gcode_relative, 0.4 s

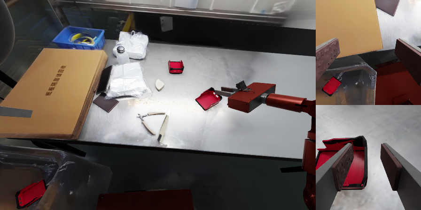R 630 -363 62, 69 39 -62, 48 -88 -1, 34. L 455 329 203, 34 -26 -91, -24 -95 18, 70. Camera 281 -31 512, 52 -6 -85, -5 -100 5

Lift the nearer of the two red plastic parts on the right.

T1 G91 G1 X3.7 Y2.2 Z-10.2 A0.0 B0.0 C0.0 S32.4
T2 G91 G1 X0.0 Y0.0 Z0.0 A0.0 B0.0 C0.0 S69.3
